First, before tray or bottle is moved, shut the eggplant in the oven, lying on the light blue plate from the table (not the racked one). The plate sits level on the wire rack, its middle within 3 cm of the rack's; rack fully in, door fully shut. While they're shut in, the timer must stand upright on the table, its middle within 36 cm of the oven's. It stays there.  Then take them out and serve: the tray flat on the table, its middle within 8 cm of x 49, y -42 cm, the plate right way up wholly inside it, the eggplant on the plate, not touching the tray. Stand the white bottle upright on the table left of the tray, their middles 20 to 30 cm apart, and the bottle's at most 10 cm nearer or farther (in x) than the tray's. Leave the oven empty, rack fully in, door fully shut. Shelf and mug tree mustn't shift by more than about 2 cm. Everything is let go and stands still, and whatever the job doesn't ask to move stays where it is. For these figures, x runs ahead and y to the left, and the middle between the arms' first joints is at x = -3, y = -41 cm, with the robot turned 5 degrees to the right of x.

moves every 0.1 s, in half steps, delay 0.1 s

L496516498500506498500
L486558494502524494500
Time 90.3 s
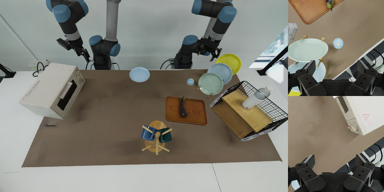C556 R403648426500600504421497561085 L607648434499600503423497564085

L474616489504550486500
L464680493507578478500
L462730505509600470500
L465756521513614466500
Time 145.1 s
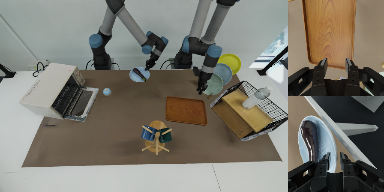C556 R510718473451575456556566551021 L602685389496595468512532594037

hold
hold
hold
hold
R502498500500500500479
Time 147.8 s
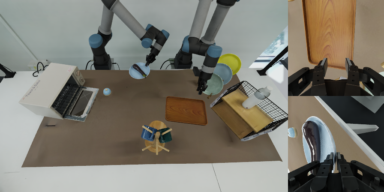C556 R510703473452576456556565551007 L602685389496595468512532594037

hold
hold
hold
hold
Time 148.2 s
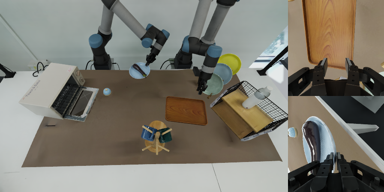C556 R510702472452576456556565551007 L602685389496595468512532594037

hold
R496502490500502502493
R489498456500510502493
R477494405498520502493
R456490345498532504493
R426488284498542504493
R389484235498554506493
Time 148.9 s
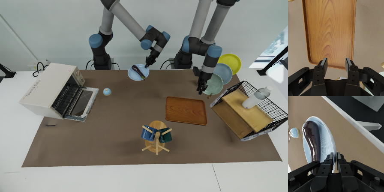C556 R507701460447575460560566545007 L602685389496595468512532594037

R402488281498544506493
R364484260498550506493
R393490327498538504493
R351486298500546506493
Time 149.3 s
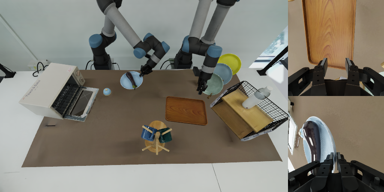C556 R494699431439573471567568531007 L602685389496595468512532594037

R304484275500554506493
R331488317500546506493
R285484302500552508493
R336490361500538506493
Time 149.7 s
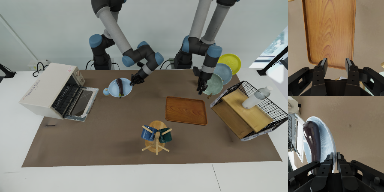C556 R474696407433572483570569517007 L602685389496595468512532594037

R296486352502544506493
R264484354502550506493
R303488387502540506493
R283488392502544506493
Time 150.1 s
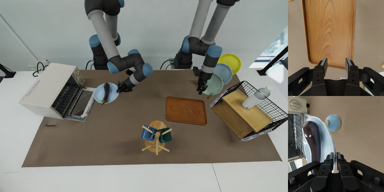C556 R449694389429570496570571504007 L602685389496595468512532594037

R286488410502540506493
R296490424502538504493
R331492445502530504493
R383496465502522502493
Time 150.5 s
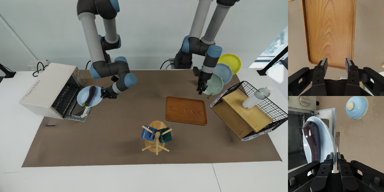C556 R425692378428569508568572492007 L602685389496595468512532594037

R430500482502512502493
R464504491502506502493
R484506496
R494506500
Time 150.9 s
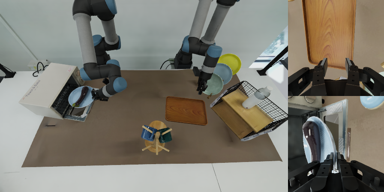C556 R417691376428568512567573489007 L602685389496595468512532594037

R498506500
R500506500
R500504500
hold
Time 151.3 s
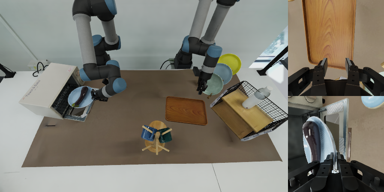C556 R416692376428568512567573489007 L602685389496595468512532594037

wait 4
R484504500
R442514500
R384526505500500498493
R330536515
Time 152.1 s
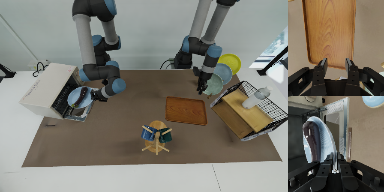C556 R413693376428568512567573490007 L602685389496595468512532594037

R293538530
R291532544500500502493
R325524545
R379512537
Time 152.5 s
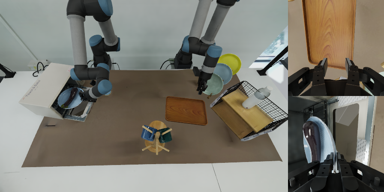C556 R389698379428568513567573490007 L602685389496595468512532594037

R427504526
R462500515
R482498510
R492496506
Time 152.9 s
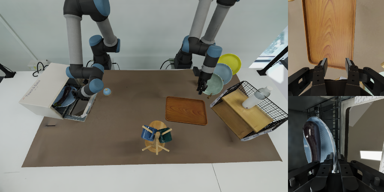C556 R381699382427568513567574490007 L602685389496595468512532594037

R496496502
R500496500
hold
hold
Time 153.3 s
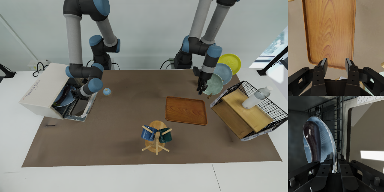C556 R380699382427568513567574490007 L602685389496595468512532594037

hold
R502500500500500500514
R502500498500500500514
R502498498500500500514
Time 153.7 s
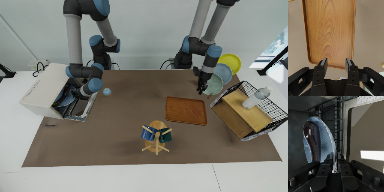C556 R380699382427567513567574490007 L602685389496595468512532594037

R502498498500500500514
R522478495500500500512
R544460491
R564442490
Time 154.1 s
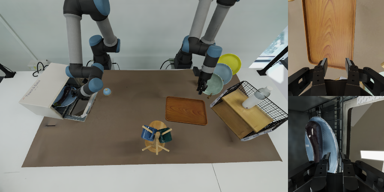C556 R381698382427567513567574490021 L602685389496595468512532594037

R578430488
R562442490
R544458493
R526476497
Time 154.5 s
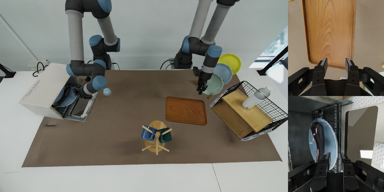C556 R389690380427567513567574490021 L602685389496595468512532594037

R512488498
R506496500
hold
hold
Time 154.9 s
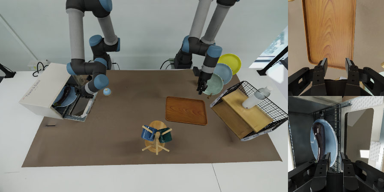C556 R391689380427567513567574490021 L602685389496595468512532594037

hold
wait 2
R502506486
R517518450502502506500
R541536403502502510500
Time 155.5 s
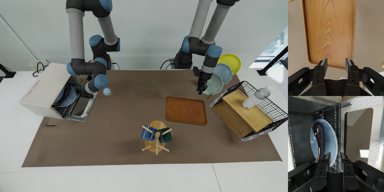C556 R391689379427567512567574490021 L602685389496595468512532594037

R566560358504502516500
R585580334503500522500
R592592336503500522500
R582584366503498520500
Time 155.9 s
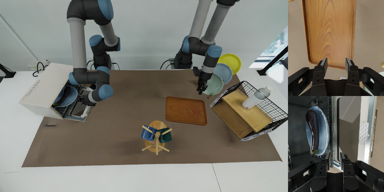C556 R399695362423562514562578490021 L602685389496595468512532594037

R558564410502498514500
R537544447502498508500
R521526473
R510516486
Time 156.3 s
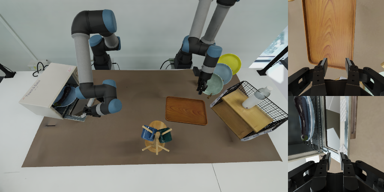C556 R406702352420558513557581490021 L602685389496595468512532594037

R504510494
R502508498
R502506500
R500506500
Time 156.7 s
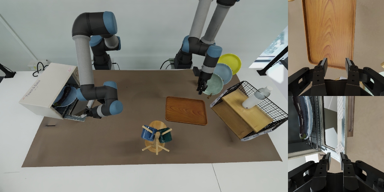C556 R406703351420558513557582491021 L602685389496595468512532594037

hold
hold
hold
R494508502500500500539
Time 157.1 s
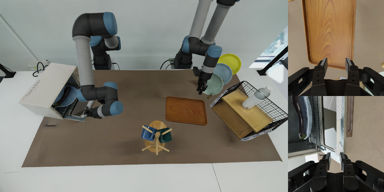C556 R406703351419558513557582491021 L602685389496595468512532594037

R490520502500500500539
R484530504500500500539
R480538505500500500539
R478542505500500500532
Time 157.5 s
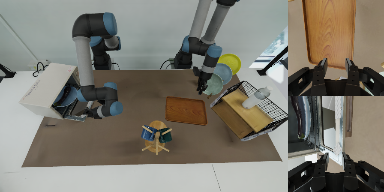C556 R405706351419558513557582491043 L602685389496595468512532594037

R478540505500500500517
R472532507
R464524507
R458518509
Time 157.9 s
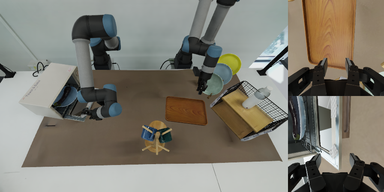C556 R403710351419558513557582491060 L602685389496595468512532594037

R452514509
R456512509
R464466507
R472420505
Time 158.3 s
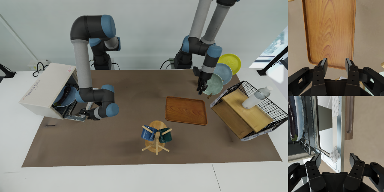C556 R398712352419557513557582491060 L602685389496595468512532594037

R470378505
R466352507
R448342509
R434340512
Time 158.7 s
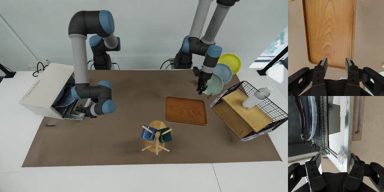C556 R394699353419557513557582492060 L602685389496595468512532594037

R412350516
R395358517
R403390517
R416418516
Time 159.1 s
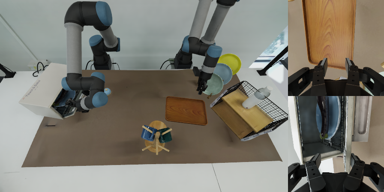C556 R384682354419558513557582492060 L602685389496595468512532594037

R432440514
R442456512
R448464511
R452468511
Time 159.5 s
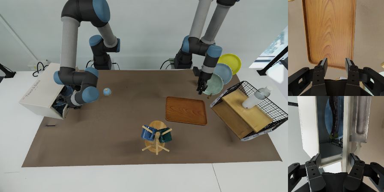C556 R376676355419558513557582492060 L602685389496595468512532594037

R454470511
R472442507
R490414504
R506388502
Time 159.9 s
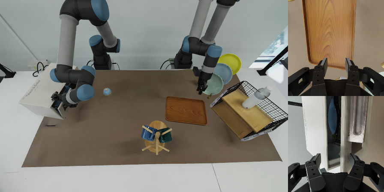C556 R372672356419558514557582492060 L602685389496595468512532594037

R516368498
R516392498
R512420500
R508450502
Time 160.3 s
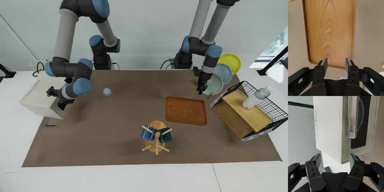C556 R374659356419557514557582492060 L602685389496595468512532594037

R504470502
R504480502
R502486502
R502490502
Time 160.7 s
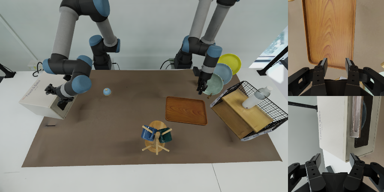C556 R374656356419557514557582492060 L602685389496595468512532594037

R500494500
R500496500
hold
hold
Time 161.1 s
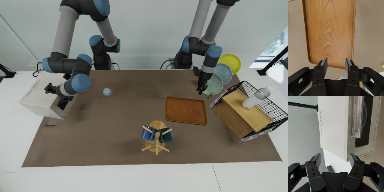C556 R374655356419558513557582491060 L602685389496595468512532594037

hold
R492506516500502494500
R477512553501504480500
R459522605499506460500
R452532653496506442500
R457540677490502430500
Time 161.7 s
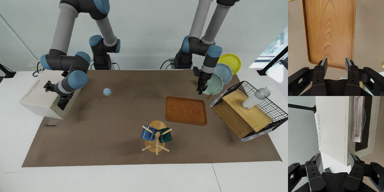C556 R371656364426566514565575489060 L602685389496595468512532594037

R469542675486498430500
R484538642486496442500
R493528598489496462500
R498518558493496478500
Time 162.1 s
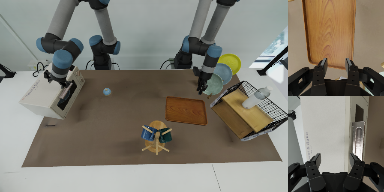C556 R367660383447584510583554486060 L602685389496595468512532594037

R501512532496498488500
R500508516498498494500
R500506508
R500506504
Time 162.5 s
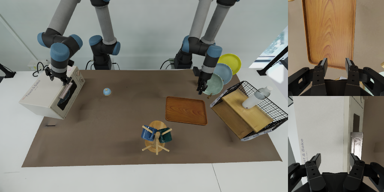C556 R368661387451587508585550486060 L602685389496595468512532594037

R500504504
R500504502
hold
hold
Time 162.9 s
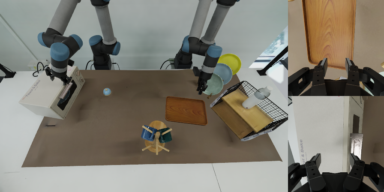C556 R368662387451587508586550486060 L602685389496595468512532594037

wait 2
L467528525
L414578576
L391602605
L405588595
L434562570
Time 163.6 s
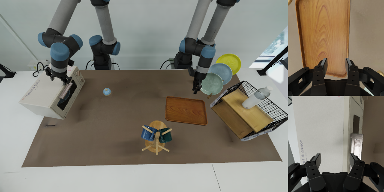C556 R367662387451587508586550486060 L592694397496595468512532594037

L465534541
L483516522
L492508510
L496502506
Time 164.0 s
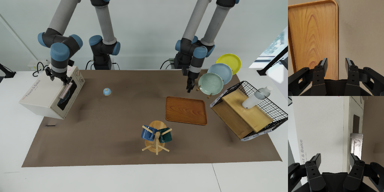C556 R367662387451587508586550486060 L588698402496595468512532594037

hold
hold
hold
hold
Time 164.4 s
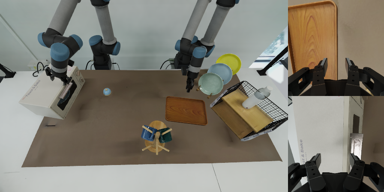C556 R367662387451587508586550486060 L588698403496595468512533594037

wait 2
L498522488
L495574468
L493626452
L495640450
L497616462
L499578476
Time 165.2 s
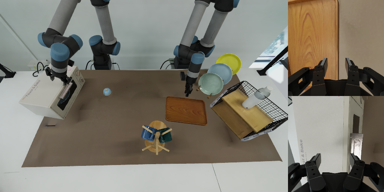C556 R367662387451587508586550486060 L587711398496595468512533594037

L500544486
L500522492
L500512496
L500506498
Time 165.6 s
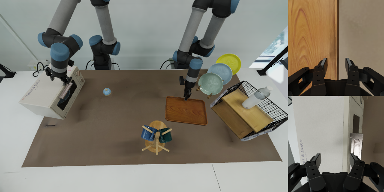C556 R368662387451587508586550486060 L587717396496595468512533594037

L500504498
hold
hold
hold
